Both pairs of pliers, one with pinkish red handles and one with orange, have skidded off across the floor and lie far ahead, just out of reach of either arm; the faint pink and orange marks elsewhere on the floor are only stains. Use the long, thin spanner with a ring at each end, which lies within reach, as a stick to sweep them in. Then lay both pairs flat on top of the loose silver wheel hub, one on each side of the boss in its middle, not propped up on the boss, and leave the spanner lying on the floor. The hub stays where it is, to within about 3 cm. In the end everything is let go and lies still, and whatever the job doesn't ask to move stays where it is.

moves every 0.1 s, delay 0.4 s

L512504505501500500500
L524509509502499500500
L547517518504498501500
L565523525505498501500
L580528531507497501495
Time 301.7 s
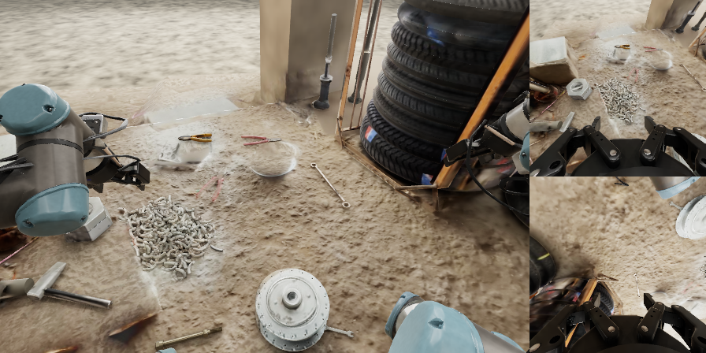C540 R619614395496588548400500491088 L414617375493588546599502511087

L590531534508497501495
L596533536508497501492
L599535536509497501490
L601535536509497501492
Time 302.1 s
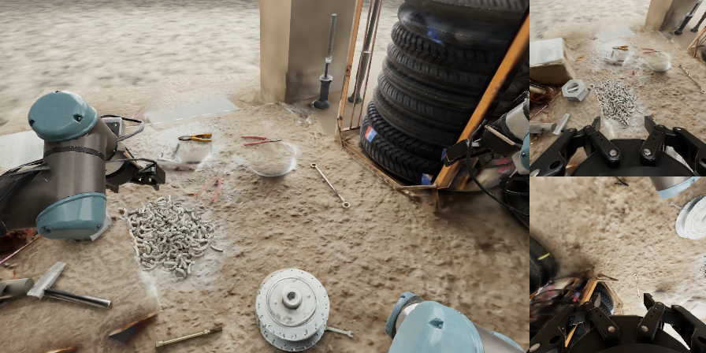C540 R619614395496588548400500491088 L423620379492587548599502512087

L601536536509497501495
L602535536509497501494
L601534537509497501500
L601535537508497501495
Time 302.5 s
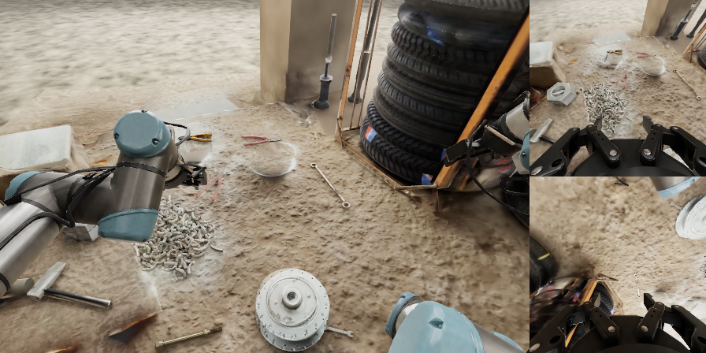C540 R619614395496588548400500491088 L445628388490584553599502515082

L601535537508497501495
L601535536508497501494
L601535536509496501495
L601535536509496501494
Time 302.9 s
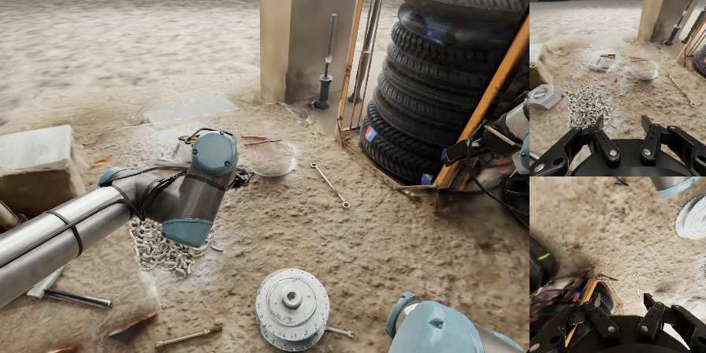C540 R619614395496588548400500491088 L472637398487579560598502518077

L601536537509496501500
L601536537509497501494
L601536537508497501495
L600536536508497501494
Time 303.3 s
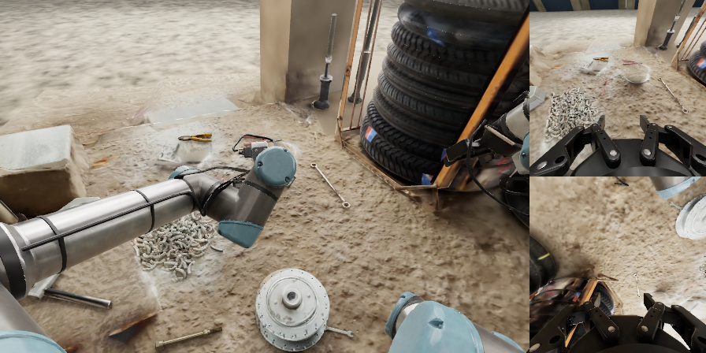C540 R619614395496588548400500491088 L496646408485575564598502521072

L600536536508497501495
L600536536508497501494
L600536536508497501495
L599537536508497501494
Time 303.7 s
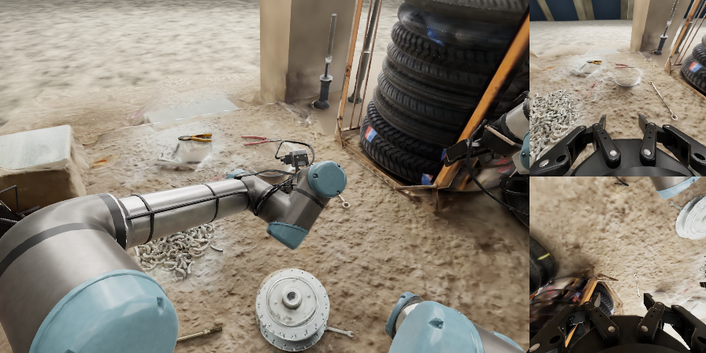C540 R619614395496588548400500491088 L517653416482571569597502523067

L598537536508497501495
L593541537508497501494
L587545538508497501495
L575554540506497501500
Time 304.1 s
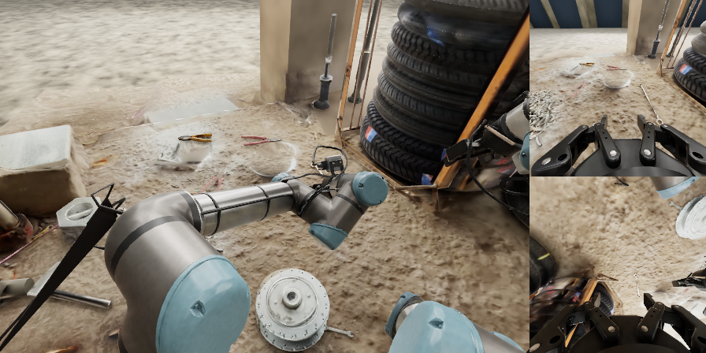C540 R619614395496588548400500491088 L541661425480566573597501526063

L564561542505498501500
L548566541504498501500
L536569540
L523560534
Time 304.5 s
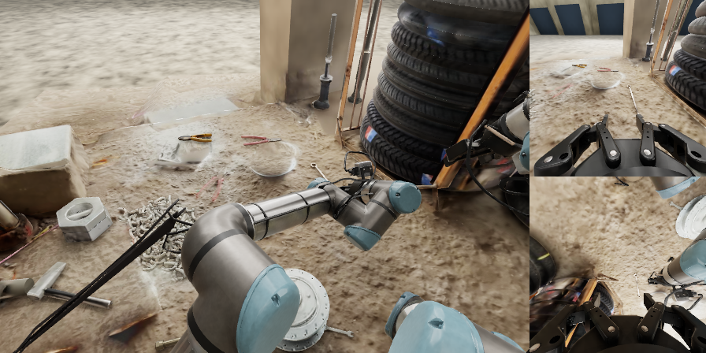C540 R619614395496588548400500491088 L564671434477561576596500528058

L515551528
L507535520
L503522512
L501513507
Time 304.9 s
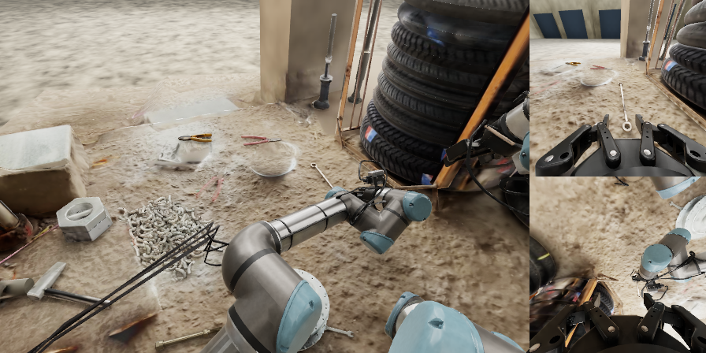C540 R619614395496588548400500491088 L578688445476558578595500530056

L500507504
L499504502
L499502502
L499501501
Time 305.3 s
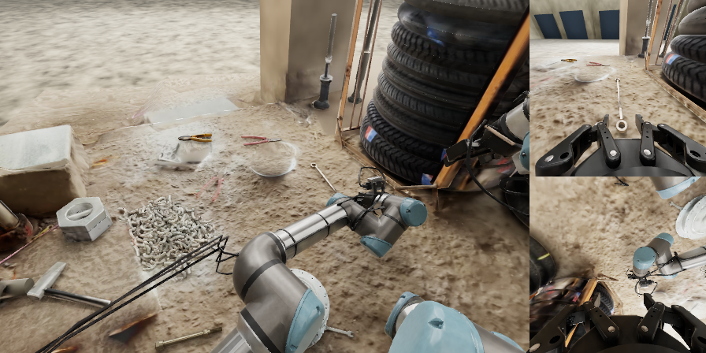C540 R619614395496588548400500491088 L580695450475557578595500530056

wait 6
L497511508
L495521515
L493531522
L492537526500501500500
L493536524
